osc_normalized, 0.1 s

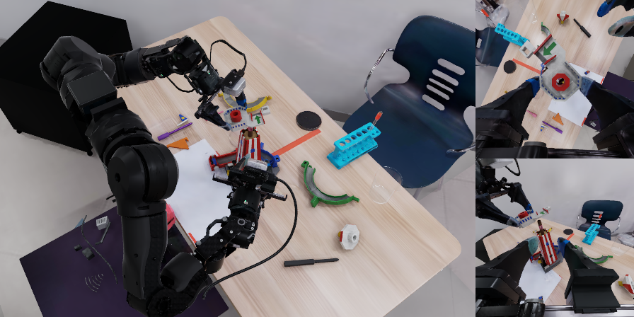R 268 -130 269, 73 67 -9, 66 -74 -13, 34. L 297 -2 272, 31 -57 -76, -91 -40 -7, 65. Camera -98 -572 1094, 33 47 -82, 83 -56 1

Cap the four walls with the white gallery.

[0.024, -0.009, 0.001, 0.002, -0.029, -0.019, 0.26, 0.038, -0.004, 0.006, 0.020, 0.026, 0.025, 0.49]
